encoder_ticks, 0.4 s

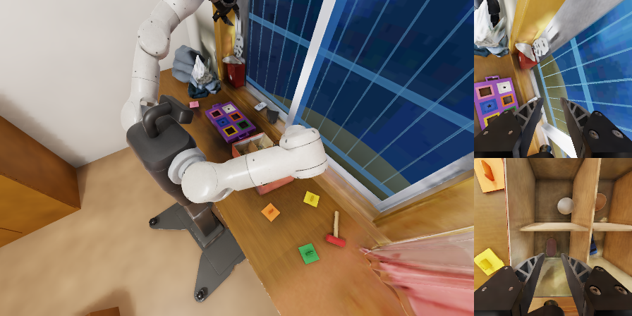R joints 32 -53 -65 -92 -3 -33 38, 435 -261 100, 1 0 -100, 27 96 0, 33. L joints -51 -72 56 -28 136 26 72, 628 303 601, 69 0 -72, 66 -42 63, 32. Camera -110 -435 913, 41 40 -82, 70 -71 0
2418,1444,1310,999,2010,1678,2476,33,1471,1233,2686,1728,3599,2340,2863,32

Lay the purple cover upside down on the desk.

2462,1450,1307,985,2039,1654,2506,33,1471,1233,2686,1728,3599,2340,2863,31
